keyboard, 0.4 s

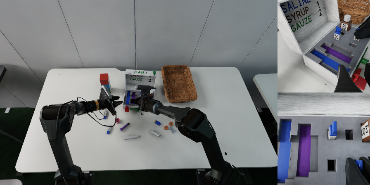R 48 891 526, 4 82 57, 100 0 -8, 10. L -106 849 502, 78 42 46, 51 0 -86, 29. Camera 963, 1 84 55, 100 -1 0

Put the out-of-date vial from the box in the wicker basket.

R> a2 r25 w1 x10
